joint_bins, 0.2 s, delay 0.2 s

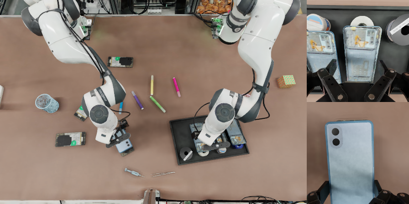R joints 25 53 2 -70 -3 124 0, 673 -181 54, 0 0 -100, 49 -87 0, 77. L joints -15 46 -7 -84 12 135 -37, 699 283 67, 8 1 -100, 17 -98 1, 84. Camera 861 30 1063, -34 -1 -94, -1 100 -1

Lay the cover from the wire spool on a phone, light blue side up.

128 130 128 129 127 129 128 153 128 131 128 130 128 129 128 255
